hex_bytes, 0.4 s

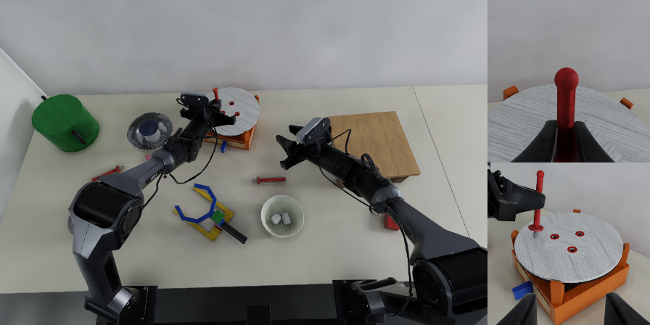R 108 625 389, -63 35 70, 75 0 66, 39. L -87 674 529, 31 34 89, 95 -15 -27, 8. Camera 857, -1 90 44, 100 1 0

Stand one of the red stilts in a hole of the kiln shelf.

8008008008008008009A07A2879A8C7C09F2933FFF
